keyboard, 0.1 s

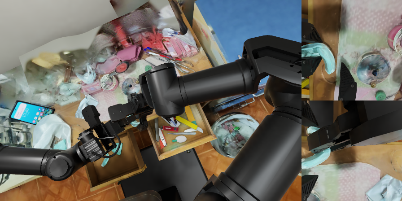R -188 715 61, -40 90 -17, -37 1 93, 97. L -206 720 43, 23 93 29, 83 -35 43, 28. Camera 769, -16 97 17, 99 16 0

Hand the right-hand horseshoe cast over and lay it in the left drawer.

R> s1 z10 L> d1 x28
